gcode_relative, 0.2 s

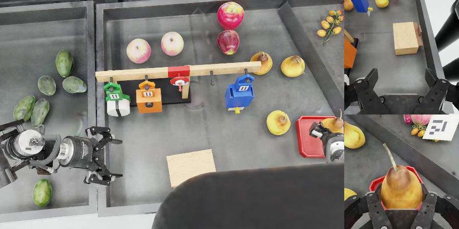R 377 -441 91, 58 -31 -75, -46 -89 0, 68. L 278 182 183, 3 -67 -74, -100 -4 0, 87. Camera 101 48 1053, 33 0 -94, -1 -100 0

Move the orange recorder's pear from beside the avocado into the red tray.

T1 G91 G1 X0.2 Y0.1 Z-3.9 A0.0 B0.0 C0.0 S61.8
T2 G91 G1 X0.0 Y0.0 Z0.0 A0.0 B0.0 C0.0 S87.4
